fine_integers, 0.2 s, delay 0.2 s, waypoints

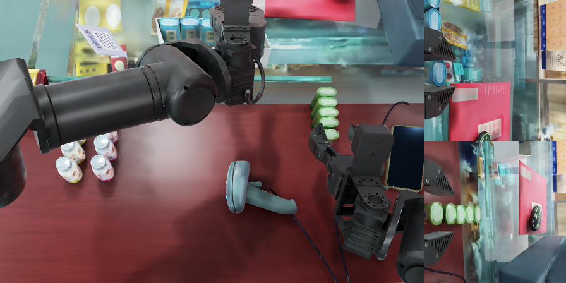R 468 -260 115, 81 -5 -58, -6 -100 0, 55. L 680 -65 203, 82 -2 -58, -2 -100 0, 39. Camera 149 2 868, 37 -3 -93, -1 -100 2
46798,-25981,11501,27679,-847,14282,5501,68019,-6530,20306,27825,-247,14391,3949

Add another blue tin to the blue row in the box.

46781,-25983,11477,27684,-824,14296,5562,68228,-6188,19772,27887,-2,14484,2844
